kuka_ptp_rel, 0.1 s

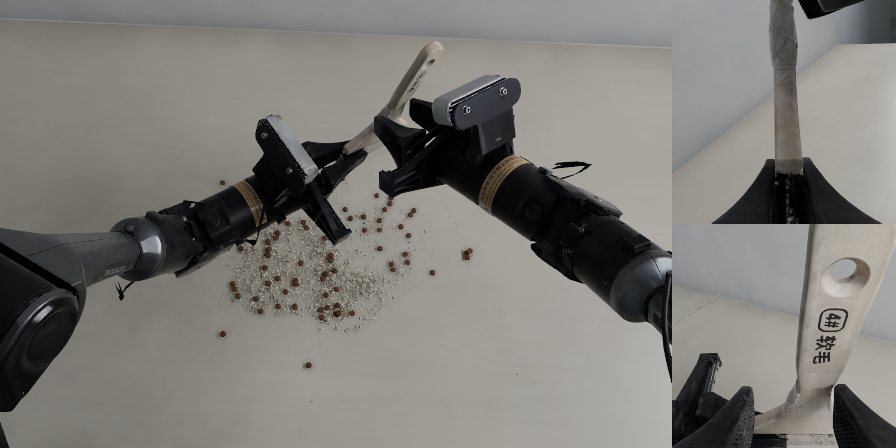R joints 22 92 -52 -54 -25 57, 400 -59 259, 70 65 -30, 62 -76 -19, 42. L joints -27 117 -52 32 -51 -8, 407 -9 177, 61 -77 -17, -79 -59 -19, 11. Camera -9 -11 835, 44 2 -90, 5 -100 0

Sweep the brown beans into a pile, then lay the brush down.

R: PTP_REL {A1 -0.14, A2 -0.53, A3 0.37, A4 -0.56, A5 -0.02, A6 0.63}
R: GRIP(48.1)
L: PTP_REL {A1 -0.13, A2 -0.05, A3 0.04, A4 -0.22, A5 0.06, A6 0.06}
L: GRIP(0.0)
